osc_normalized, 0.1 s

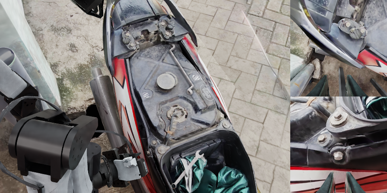R 253 -10 164, 85 21 -47, -3 -89 -45, 15. L 279 350 405, 32 12 -94, 36 -93 0, 21. Camera 181 -245 908, 20 48 -85, 92 -38 0

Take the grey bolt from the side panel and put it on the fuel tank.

[-0.002, -0.001, -0.003, 0.000, 0.000, 0.000, 0.72, 0.000, 0.000, 0.000, 0.000, 0.000, 0.000, 0.53]
